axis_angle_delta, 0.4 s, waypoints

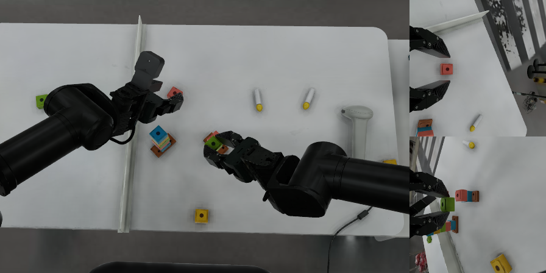R 438 -42 101, 45 46 -76, -72 70 0, 31. L 587 78 72, 55 -34 -76, -52 -85 0, 51. Camera 116 -23 1155, 31 1 -95, 2 -100 0

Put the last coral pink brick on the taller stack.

right position: 0.7 -0.1 -0.4; rotation: -0.38 0.41 0.83 0.4; gripper: 1.9
left position: 0.3 -0.2 -0.9; gripper: 5.2
